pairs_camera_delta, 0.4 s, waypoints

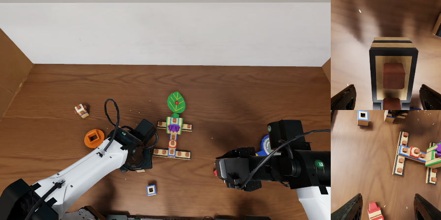R 163 166 515, -60 24 76, -8 -97 24, 48. L -101 207 681, 1 49 87, 99 -11 4, 60. Camera 754, -2 -49 -87

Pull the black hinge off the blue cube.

R: position x=-1 y=+0 z=+0 rotation rx=+0.0 ry=+0.4 rz=+0.1 grip=+1 | L: position x=+0 y=+6 z=+9 rotation rx=-0.4 ry=+0.4 rz=+0.4 grip=-1
